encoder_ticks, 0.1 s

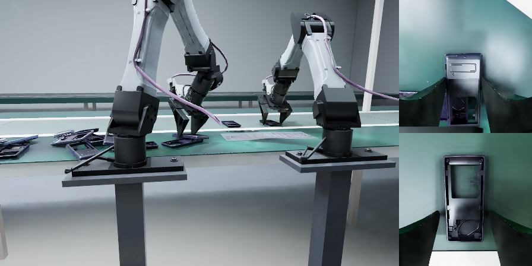R joints -11 132 97 -17 -7 -8, 544 -321 16, 62 0 -79, 0 -100 0, 75. L joints -36 108 66 -39 -33 -65, 318 83 24, 42 37 -83, 55 -83 -9, 54. Camera -536 176 192, 97 -16 -20, -16 -99 0
1921,3549,3146,1855,1970,1952,75,1640,3281,2797,1606,1672,1305,54

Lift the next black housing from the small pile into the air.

1920,3532,3167,1819,1967,1953,76,1640,3254,2832,1574,1671,1305,14
